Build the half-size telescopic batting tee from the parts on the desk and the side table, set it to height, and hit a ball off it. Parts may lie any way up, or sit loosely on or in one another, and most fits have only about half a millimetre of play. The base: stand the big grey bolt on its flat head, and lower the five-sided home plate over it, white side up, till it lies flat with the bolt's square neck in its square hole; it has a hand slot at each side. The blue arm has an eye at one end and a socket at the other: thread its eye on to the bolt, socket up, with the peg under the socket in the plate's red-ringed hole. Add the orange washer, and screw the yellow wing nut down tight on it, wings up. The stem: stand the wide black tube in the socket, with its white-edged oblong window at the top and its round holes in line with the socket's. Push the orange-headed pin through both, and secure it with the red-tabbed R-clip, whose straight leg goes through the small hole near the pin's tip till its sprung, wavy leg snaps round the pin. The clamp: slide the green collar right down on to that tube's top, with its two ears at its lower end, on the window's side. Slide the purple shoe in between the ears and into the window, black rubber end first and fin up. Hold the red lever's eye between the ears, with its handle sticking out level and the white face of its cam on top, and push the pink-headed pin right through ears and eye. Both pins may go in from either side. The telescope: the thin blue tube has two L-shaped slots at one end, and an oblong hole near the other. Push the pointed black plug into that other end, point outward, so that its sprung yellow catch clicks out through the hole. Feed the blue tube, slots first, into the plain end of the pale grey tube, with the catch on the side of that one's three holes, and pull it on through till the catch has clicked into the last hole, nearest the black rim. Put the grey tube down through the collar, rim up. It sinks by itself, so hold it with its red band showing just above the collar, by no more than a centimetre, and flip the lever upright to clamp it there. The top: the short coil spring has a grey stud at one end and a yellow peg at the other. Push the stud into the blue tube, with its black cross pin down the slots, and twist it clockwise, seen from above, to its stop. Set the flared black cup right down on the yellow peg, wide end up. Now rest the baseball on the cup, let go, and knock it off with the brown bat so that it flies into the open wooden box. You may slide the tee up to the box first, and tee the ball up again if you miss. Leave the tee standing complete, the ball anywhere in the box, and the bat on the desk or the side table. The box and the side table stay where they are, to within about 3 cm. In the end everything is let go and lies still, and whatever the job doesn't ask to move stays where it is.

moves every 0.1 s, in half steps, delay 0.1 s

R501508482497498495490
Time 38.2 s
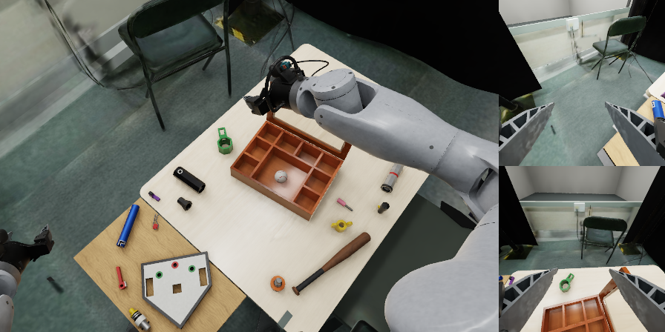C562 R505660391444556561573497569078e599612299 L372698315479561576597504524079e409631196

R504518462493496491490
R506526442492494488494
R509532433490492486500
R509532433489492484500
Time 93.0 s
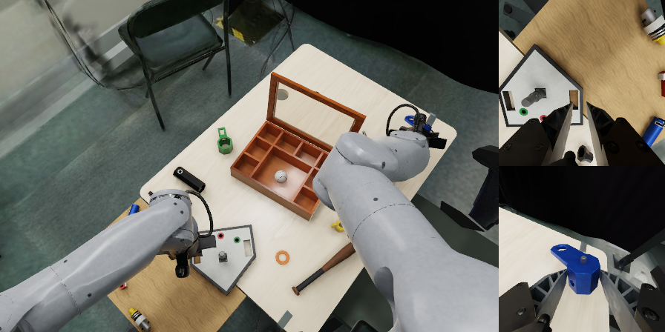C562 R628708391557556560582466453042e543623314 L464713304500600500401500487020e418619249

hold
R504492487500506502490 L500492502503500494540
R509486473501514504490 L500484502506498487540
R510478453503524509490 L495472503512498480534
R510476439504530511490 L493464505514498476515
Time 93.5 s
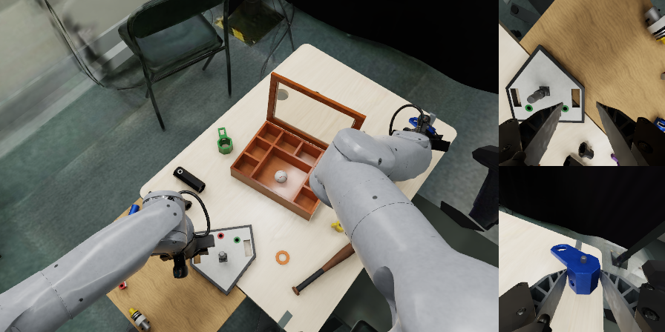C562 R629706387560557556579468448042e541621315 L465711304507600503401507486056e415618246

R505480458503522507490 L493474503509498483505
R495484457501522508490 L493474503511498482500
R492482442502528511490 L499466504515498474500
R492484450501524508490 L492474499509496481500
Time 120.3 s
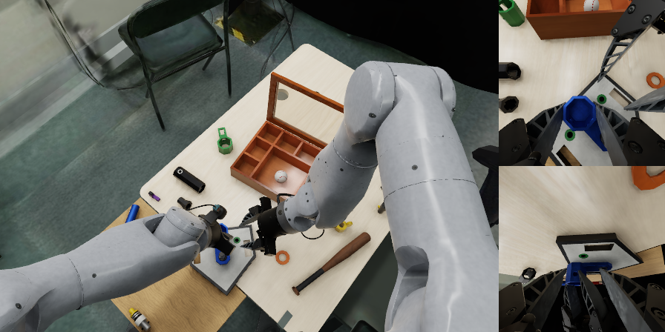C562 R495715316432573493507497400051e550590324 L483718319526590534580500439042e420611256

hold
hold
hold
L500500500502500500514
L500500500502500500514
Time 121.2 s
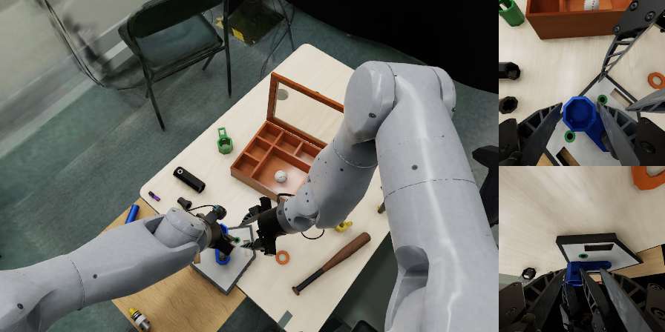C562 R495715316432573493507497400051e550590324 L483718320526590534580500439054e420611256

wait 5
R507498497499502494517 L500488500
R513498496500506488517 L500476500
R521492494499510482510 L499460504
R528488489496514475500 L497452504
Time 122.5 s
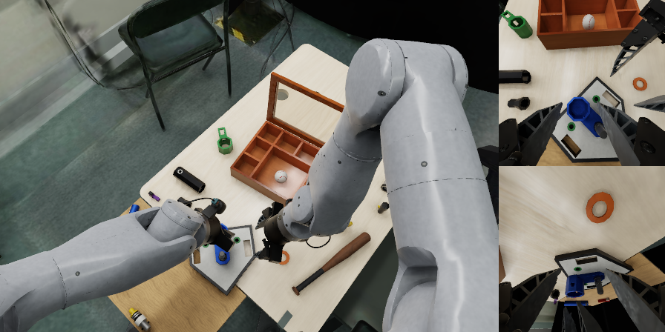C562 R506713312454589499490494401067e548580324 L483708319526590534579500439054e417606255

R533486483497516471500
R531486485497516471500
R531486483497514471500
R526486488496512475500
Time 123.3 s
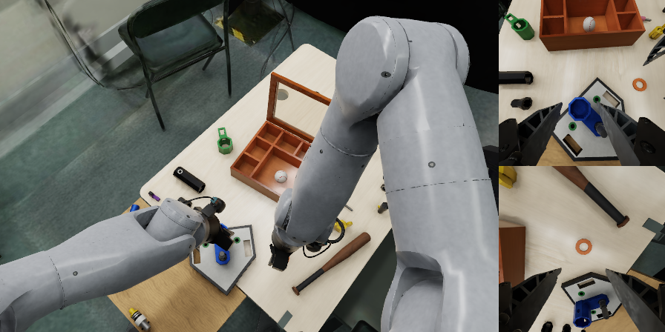C562 R519710306489599501468497405067e543571322 L483707319526590534580500439054e417605255

R509494495498506489500
R507496497499504492500
R507496497501502492500
R511494496500504490500
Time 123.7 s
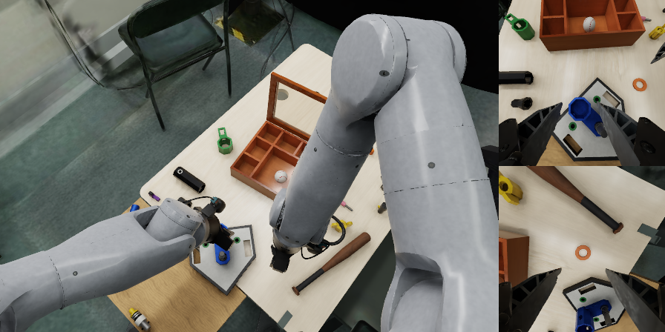C562 R522709305496600500464499407067e542570321 L483707319526590534580500439054e417605255

R507494495499504492500
hold
hold
hold
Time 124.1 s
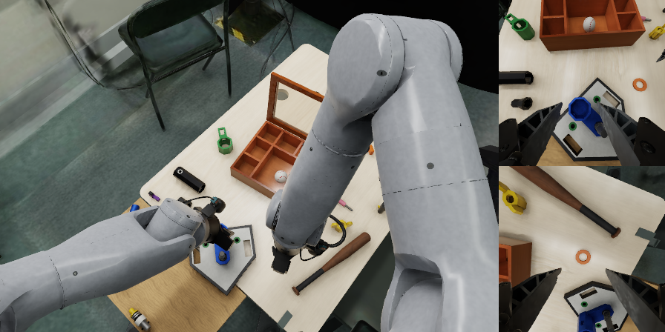C562 R523708304500600500462500408067e541570321 L483707319526590534580500439054e417605255

hold
R500520502500498500487
R500542502500498500487
R500552498498500500492
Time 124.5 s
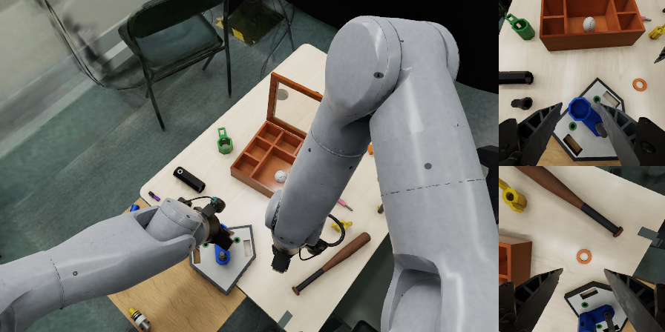C562 R523710305500600500463500407059e540572321 L483707319526590534580500439054e417605255

R501546494
R501538496
R501532496
R500520498
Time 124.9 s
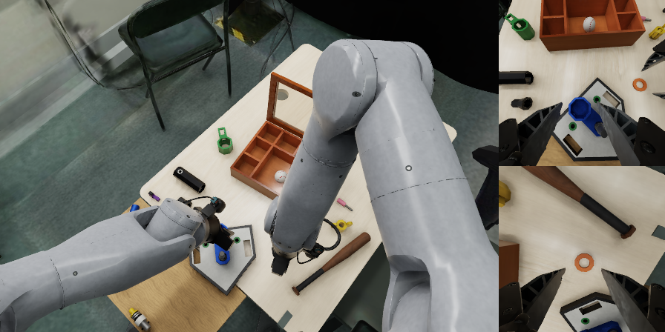C562 R523718305500600500462500407055e538579322 L483707319526590534580500439054e417605255

R500516498
R498516500
R498518498
R498516498
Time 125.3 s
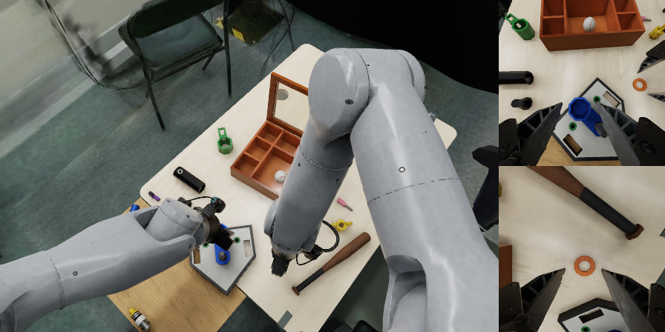C562 R523722305500600500462500407055e537583323 L483707319526590534580500439054e417605255

R500516498
R500516498
R500510498
R498504498
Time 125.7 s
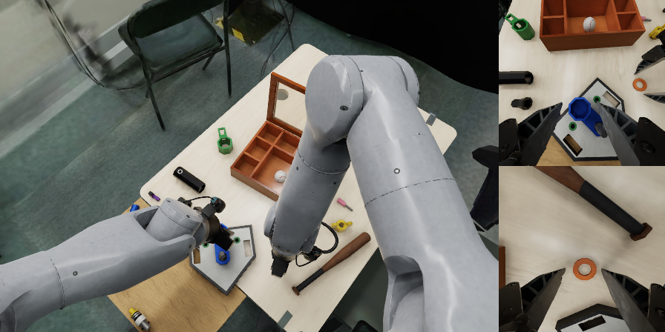C562 R523724305501600500462500407055e536585323 L483707319526590534580500439054e417605255

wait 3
R498504500
R500506500
R500506500500500502460
R500504500500500502460
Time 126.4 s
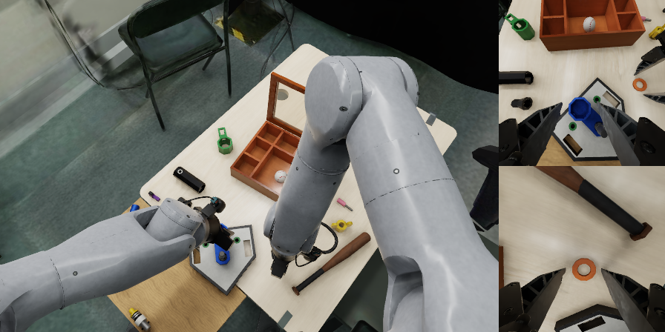C562 R523724305500600499463499407048e536585323 L483707319526590534580500439054e417605255

R500502500500500502460
R500500500500500500466
R500498500502500502466
R500498500500500502466
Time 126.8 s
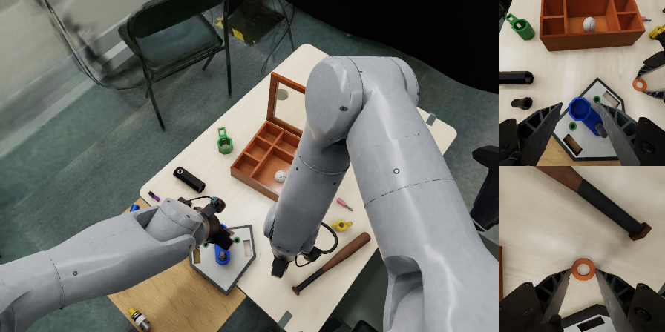C562 R523724305500600499463499407035e536585323 L483707319526590534580500439054e417605255

hold
hold
R501498504
R501498504
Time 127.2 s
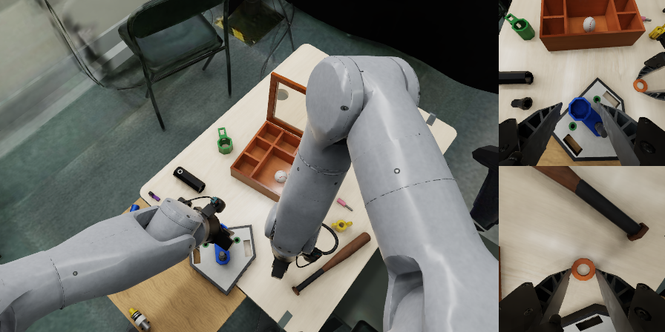C562 R523724304499600499463499407035e537585323 L483707319526590534580500439054e417605255

hold
hold
R502492500
R502482500
R500464500
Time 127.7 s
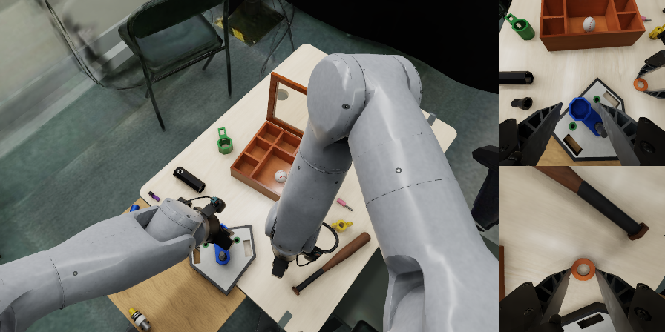C562 R523723305499600499463499407035e537584323 L483707319526590534580500439054e417605255

R500452502
R499450504
R499456504
R500474502
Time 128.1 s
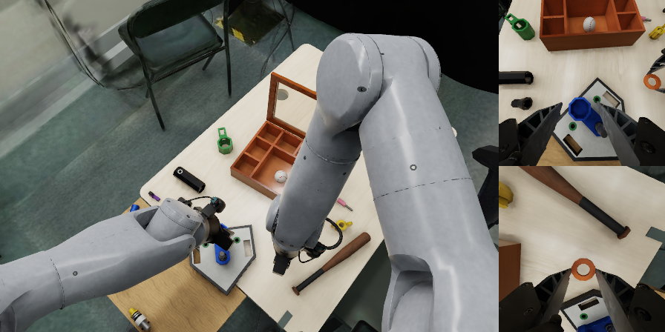C562 R523715305499600499463499407035e539576322 L483707319526590534580500439054e417605255

R500490500
R500500498
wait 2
L497494495505506497500
L493488493507512495500
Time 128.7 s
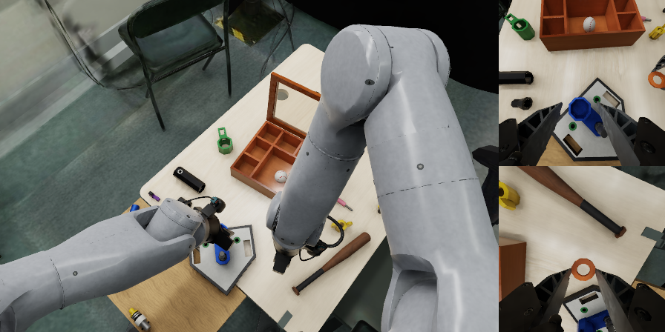C562 R523712305499600499463499407035e539574322 L483706319527590535579500439054e416605255

L484484485512518492500
L481478482516524489500
L474484475516528487500
L473488477518528487500
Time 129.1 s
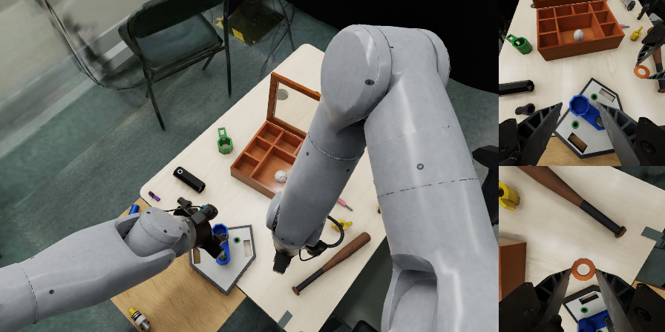C562 R523713305499600499463499407035e539574322 L481702317539584538569501427054e411601250

L474496475516528487500
L476498476516530487500
R480494501 L471502479518528487500
R459490501 L471506477518528487500
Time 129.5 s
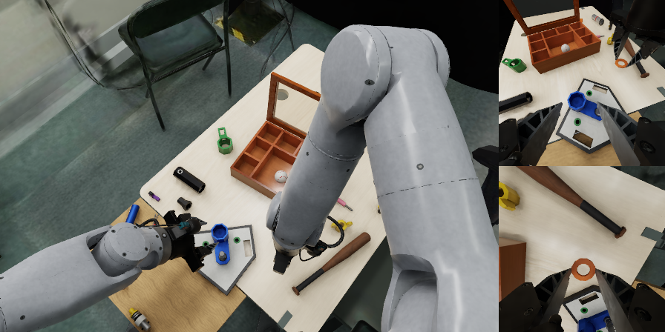C562 R523712305500600499462499407035e539574322 L478700313556573539551506414054e406600243

R437484501 L475512478514524488500
R428482504 L479514478510520490500
R426480504 L483512481510518491500
R426482504 L483514483512518492500
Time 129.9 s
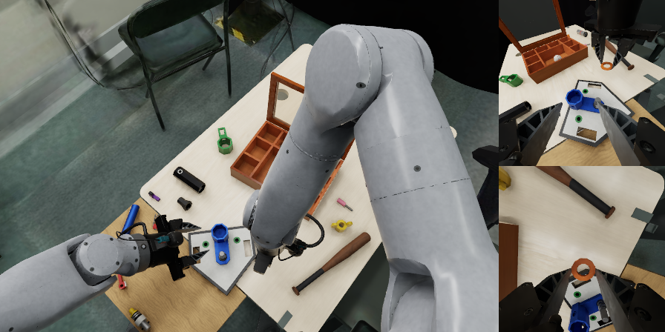C562 R511710304500600498462498408035e534573320 L474701309569563536536513408054e404602240

R424480503 L485516483512520492500
R422480503 L485518481510520491500
R449486503 L492514486505512495500e503524494
R455488504 L492518486505512495500e505526495
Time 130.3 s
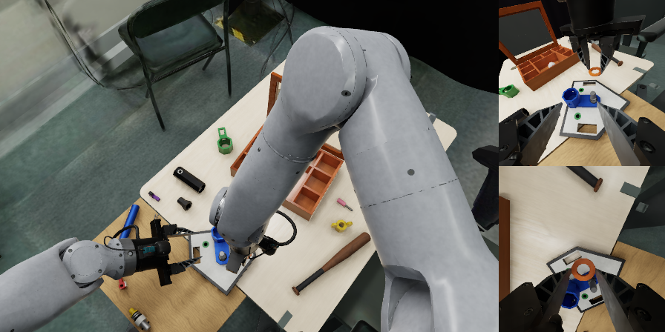C562 R497706304499600498462498407035e528572318 L471702306577556531525519405054e405605240

R455488502 L492516488509514493500
R451488504500500500490 L490520488509514495500
R461490503 L496516489505512495500
R477494502 L497512491503506496500
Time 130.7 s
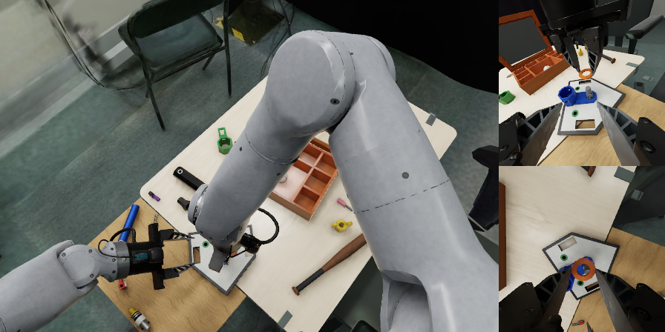C562 R489704305500600498462498408035e524571317 L469705304582551527517523404054e406610240

R484502501 L497512491503506496500
R486510500 L499512492505508495500
R484512499 L497514493505508497500
R490508496 L501510492502506498500
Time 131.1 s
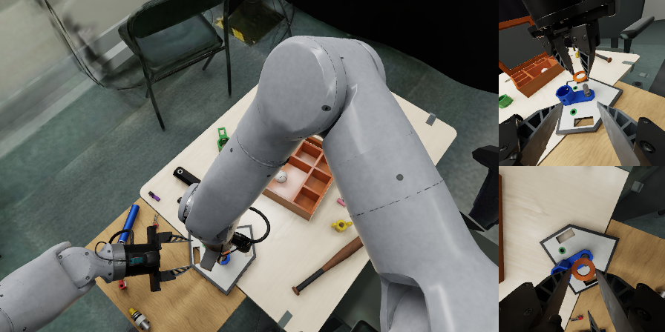C562 R485705305500600499462499408035e521572316 L468707303584548525513526404054e408613240

R496508499 L503506496e502516490
R500512498e503516505 L503502496e500516488
R500516498e503518505
R502516498 L501504496
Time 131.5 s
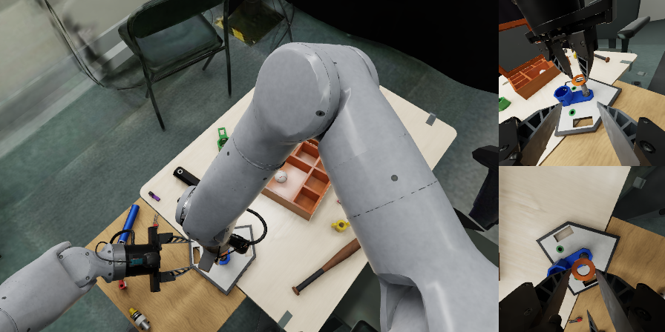C562 R484707305500600499462499407035e521575316 L468707303585547524511527404054e408615239

R502510500 L503504496
L501504496
L501502496
L503502496
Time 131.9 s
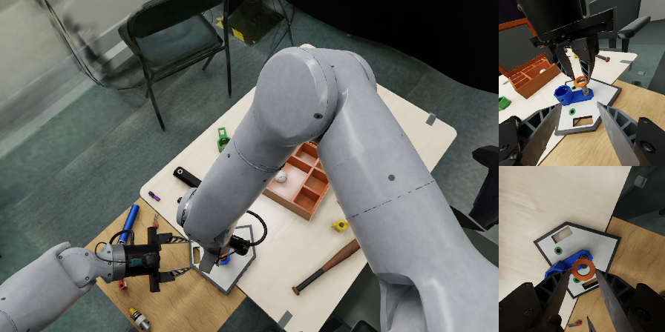C562 R484709305500600498462498407035e521577316 L468707303585547524512527404054e408615239

L503502496
L501502496
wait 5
R500506498
R501512496
R501516496500500498490
R500516498
R502512498
